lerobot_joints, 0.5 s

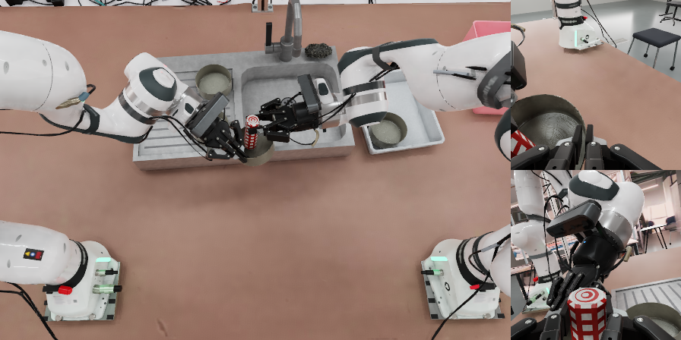R joints 37 24 3 -127 116 107 -141, 341 48 234, -16 99 -4, 96 15 -22, 38. L joints -9 11 -31 -136 -70 123 138, 266 70 191, -48 -71 -51, -83 56 0, 9. Camera -99 33 1037, 36 1 -93, 0 -100 -1
{"right_j1.pos": 37.3, "right_j2.pos": 23.9, "right_j3.pos": 3.3, "right_j4.pos": -127.2, "right_j5.pos": 116.0, "right_j6.pos": 107.1, "right_j7.pos": -141.4, "right_grip.pos": 43, "left_j1.pos": -8.9, "left_j2.pos": 11.5, "left_j3.pos": -31.0, "left_j4.pos": -136.3, "left_j5.pos": -69.7, "left_j6.pos": 122.6, "left_j7.pos": 138.2, "left_grip.pos": 10}

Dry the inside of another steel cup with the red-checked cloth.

{"right_j1.pos": 35.5, "right_j2.pos": 19.5, "right_j3.pos": 2.4, "right_j4.pos": -133.0, "right_j5.pos": 112.5, "right_j6.pos": 105.1, "right_j7.pos": -140.7, "right_grip.pos": 0, "left_j1.pos": -8.9, "left_j2.pos": 11.5, "left_j3.pos": -31.0, "left_j4.pos": -136.4, "left_j5.pos": -69.7, "left_j6.pos": 122.6, "left_j7.pos": 138.2, "left_grip.pos": 0}
